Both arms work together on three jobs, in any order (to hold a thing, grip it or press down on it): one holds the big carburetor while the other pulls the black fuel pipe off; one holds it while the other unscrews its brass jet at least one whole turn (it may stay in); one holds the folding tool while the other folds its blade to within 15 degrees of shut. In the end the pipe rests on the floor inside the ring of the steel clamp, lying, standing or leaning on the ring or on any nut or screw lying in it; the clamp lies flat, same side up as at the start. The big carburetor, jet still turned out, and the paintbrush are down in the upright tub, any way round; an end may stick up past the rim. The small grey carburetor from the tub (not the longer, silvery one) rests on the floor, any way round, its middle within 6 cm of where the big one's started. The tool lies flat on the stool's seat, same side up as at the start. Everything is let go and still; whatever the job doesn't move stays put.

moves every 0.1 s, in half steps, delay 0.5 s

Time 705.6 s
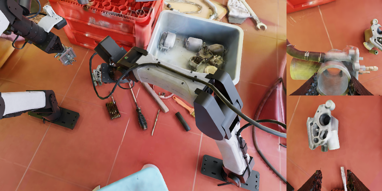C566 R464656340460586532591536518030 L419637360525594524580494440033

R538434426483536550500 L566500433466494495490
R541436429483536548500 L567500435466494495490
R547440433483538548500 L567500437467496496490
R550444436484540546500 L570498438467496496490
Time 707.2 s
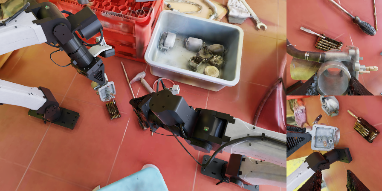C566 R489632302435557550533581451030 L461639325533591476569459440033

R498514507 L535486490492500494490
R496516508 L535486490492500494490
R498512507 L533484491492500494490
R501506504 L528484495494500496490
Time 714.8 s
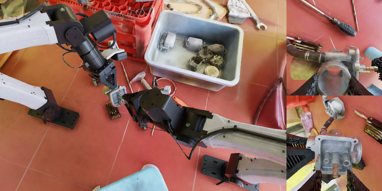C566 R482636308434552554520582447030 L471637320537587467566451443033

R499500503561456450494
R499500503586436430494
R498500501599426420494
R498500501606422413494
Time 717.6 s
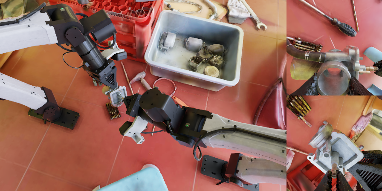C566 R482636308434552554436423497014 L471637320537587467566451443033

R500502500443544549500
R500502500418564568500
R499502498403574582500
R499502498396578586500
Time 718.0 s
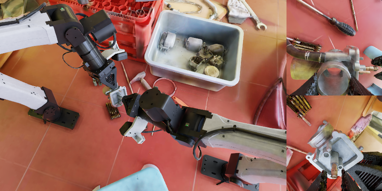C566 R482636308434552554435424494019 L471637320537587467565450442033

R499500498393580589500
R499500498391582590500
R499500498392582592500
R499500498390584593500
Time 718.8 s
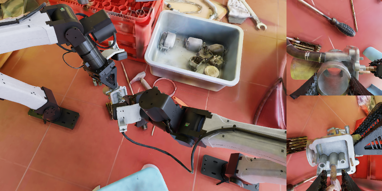C566 R482636309434552554506432573019 L471637320537587467566450444033

R499500498392582592500
R499500498392582592500
R499500498392582592500
R500500500392582592500
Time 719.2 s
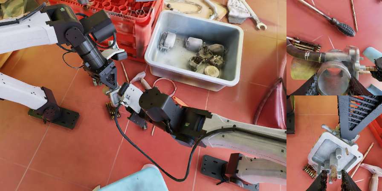C566 R482636309434552554557488581019 L471637320537587467566450444033

R500500500392582592500
R500500500392582592500
R500500500392582592500
R500500500421560567500
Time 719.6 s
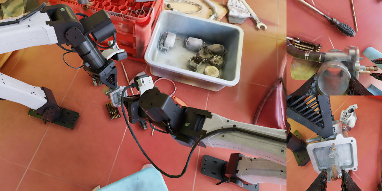C566 R482636309434552554575552542019 L471637320537587467566450444033

R500500500451538542500
R500502500474520522480
R500500500487510511480
R500500500494506506494
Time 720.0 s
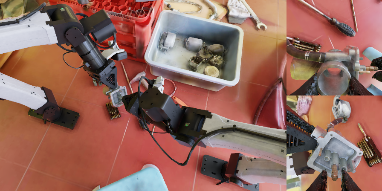C566 R482636309434552554554583486019 L471637320537587467566450444033

R500498500498504505494
R500498500497502503494
hold
hold
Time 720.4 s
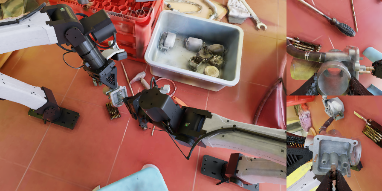C566 R482637308434552554524583449006 L471637320537587467566450444033

R500498500528480478494
R500500500560456452494
R500498500584436431494
R500498500599426420494
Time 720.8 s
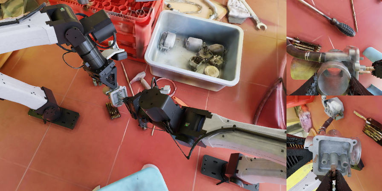C566 R482637308434552554522582447006 L471637320537587467566450444033

R500498500606420413494
R500498500609418410494
R498498501612416409494
R498498501612416409494
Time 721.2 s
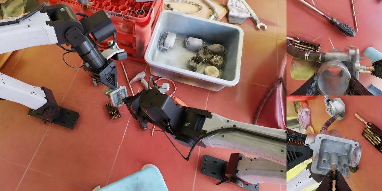C566 R482637308434552554536585461006 L471637320537587467567450444033

R498496501612416409494
R498496501612416409494
R498496501612416409494
R497496499612414409494
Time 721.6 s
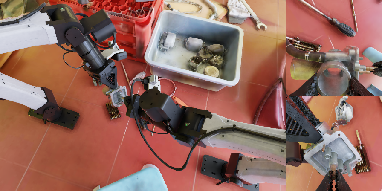C566 R482637309434553554571568520006 L471637320537587467567450444033

R497494499612416409495
R497494499612416409495
R497494499612414409494
R497494499612414409494
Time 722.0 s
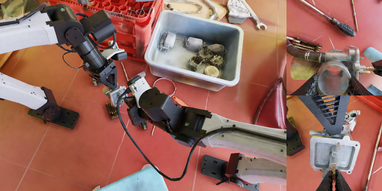C566 R482637309435553554569513572006 L471638320537587467567450444033

R497494497612414409495
R497494497612414409494
R497496499612414409494
R497496497612414409494
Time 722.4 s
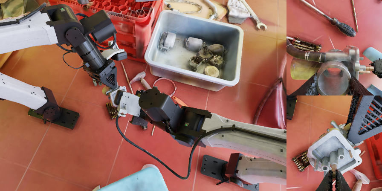C566 R482636309435553554527450582006 L471638320537587467567451444033

R499496496581438434494
R499496498552460459494
R499496498529478480494
R499496496517488488494
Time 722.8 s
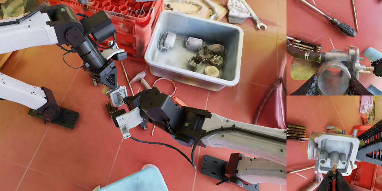C566 R482636309435553555469416545006 L471638320537587467567451445033

R499496496511492494494
R499496496507494496494
R499496496506496498494
R499496496506496498494
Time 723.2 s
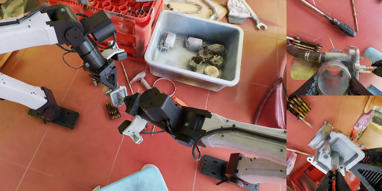C566 R482636309435553555438422501006 L471638320537587467567451444033

R499496496
R499496496
R499496496
R499498496
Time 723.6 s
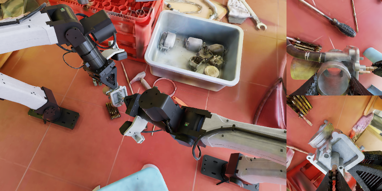C566 R482636309435553555435424496006 L471638320537587467567451444033

R499498496
R499498496
R499496496
R499496496
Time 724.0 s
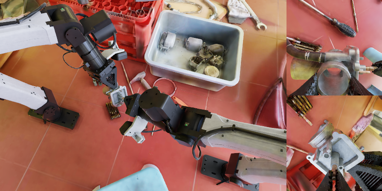C566 R482636309435553555435424495006 L471638320537587467567451444033

R499498496
R499498496
R499496496
R499496496
R499496496
R499498496
R499496496
R499496496
R499498496
R499496496
R499496496
R499498496501498502525
R499498496501498502525
R499498496501500502519
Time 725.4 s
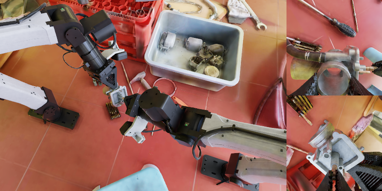C566 R482636309435553555434425494006 L471638320537587467567451444033

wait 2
R501500496
R515488482
R532476470
R552464459498502501500 L502498499513530489490
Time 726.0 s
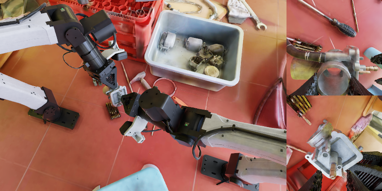C566 R482636309435552555435424494030 L471638320537587468566451443033

R568470451494504500500 L502498499526562478490
R558504478479512501500 L500498500538588468490
R545538508467518503500 L502498499544602462490
R527558531458524506500 L502498499547610459490
R519558544451526512500 L503498501549612458490
R510550541451524517500 L503498501551614457490
R503534541453522523500 L503498501551614457490
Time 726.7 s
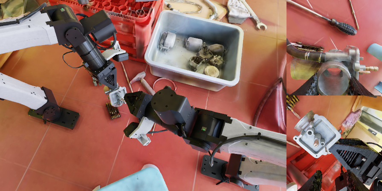C566 R486624305430545556441419491030 L471638320537587468554451431033

R490522539459518522500 L503498501551616457490
R479520537467514522500 L502498499551616457490
R470524529476508517500 L502498499538584468490
R464524525485504512500 L502496499523554480490
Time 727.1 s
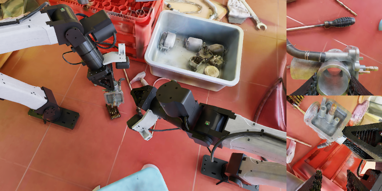C566 R490629311435550557446417511030 L471638320537587468504464407033

R472510518491502510500 L504496499511528490490
R472504518495502510500 L504496499506516494490
R477502519497502510500 L504496499503510497490
R481504517498502507500 L504496499501506497490
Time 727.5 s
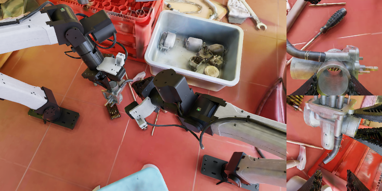C566 R490634318437555555454417531030 L471638320537587468450489414033

R482506515 L504496499
R484504514 L504496499
R482502515 L504496499
R484504514 L504496499
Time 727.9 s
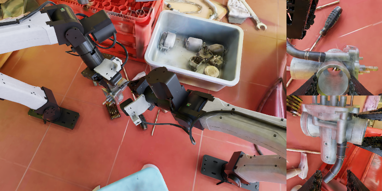C566 R486637321436556553457417535030 L471638320537587468437498422033

R484506514 L502496499
R486508513 L504496499
R489506510
R492502507
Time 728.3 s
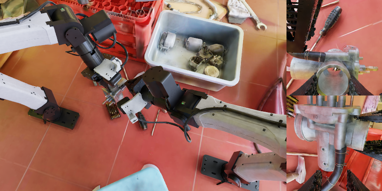C566 R483639323436555553457417535030 L471638320537587468436499423033

R494498506
R496496506
R495498504
R497502503
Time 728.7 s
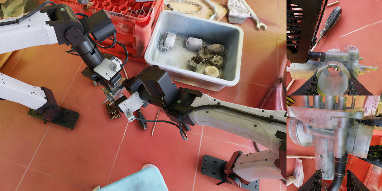C566 R481640324436555553457416535030 L471637320537587468436500424033

R497502503
R497502503
R497502503
R497502503
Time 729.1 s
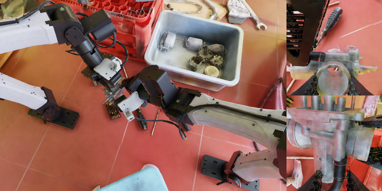C566 R481640325435554553458416534030 L471637321538587468436500424033

R497502503
hold
hold
hold
hold
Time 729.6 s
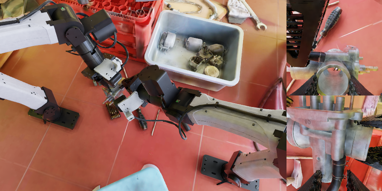C566 R481640325435554553458416534030 L471637320537587468435499424033

hold
R500500500500500500469
R500500500500500500469
R500500500502498499480
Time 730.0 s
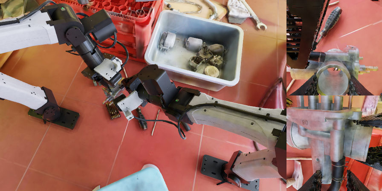C566 R480640325435555553459416536030 L471637320537587468435499424033

R500500500503498497480
R500500500505496496480
R500500500506496494490
R500500500506496494490
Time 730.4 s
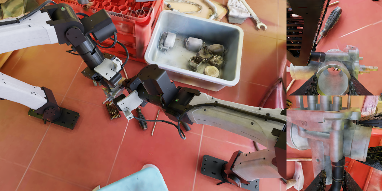C566 R480640325435555553460416538021 L471637320537587468435499424033

R507500508506496494490 L492500488
R513500514506496494490 L482500479
R518500521506496494490 L474500469
R524502528508496493490 L465500459
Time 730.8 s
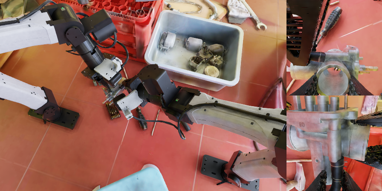C566 R480640325435555553462416540020 L471637320537587468435499424033

R531510529507498489485 L458504447
R540514537508502487486 L454506440492504503490
R550518546507508485486 L448508433489508506490
R559520556509512484490 L441510427487510506490
R567524566509518482490 L437512420484512510490
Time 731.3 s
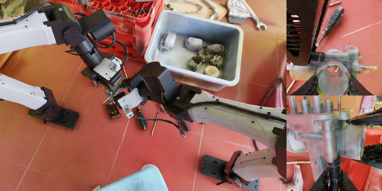C566 R480639326432553550463416539015 L471636321539587471437502423033

R576528573509524482490 L430514414483514512490
R581530582508528480490 L427514409479516513490
R561528553507518483490 L441510433486506509490
R533522523504504486490 L457510462493496504490
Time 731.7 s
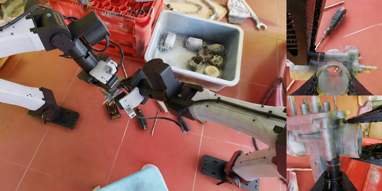C566 R478637324426551543463415536014 L470635319543587477440508420033

R524518515502500489490 L464514468498492505490
R533526510495512487490 L473516482498490505490
R537530502491522486490 L484516495500490506490
R542538494486534484490 L491518505500488506490
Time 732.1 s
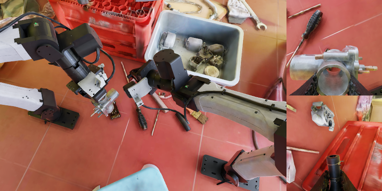C566 R487638336431551551464415537014 L462635307538587468433502426033

R553546488482546483490 L494518508502490506490
R560550484477552482490 L500514517501476504490
R562552479477554482490 L503508527501462502490
R568552477476556481490 L509504537500450500490
